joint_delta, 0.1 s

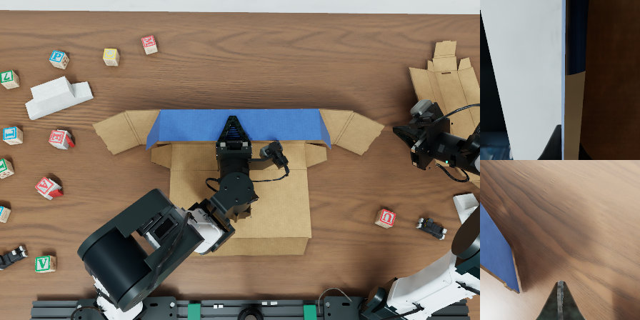R joints -31 109 62 -27 -55 -69, 380 -327 99, 57 60 -56, 71 -70 -2, 0. L joints -49 108 33 75 -49 89, 370 37 164, 100 3 -3, -3 0 -100, 2. Camera 40 41 903, 32 -2 -95, 0 -100 2

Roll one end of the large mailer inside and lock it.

R501495498498497498500 L503492494492514497498
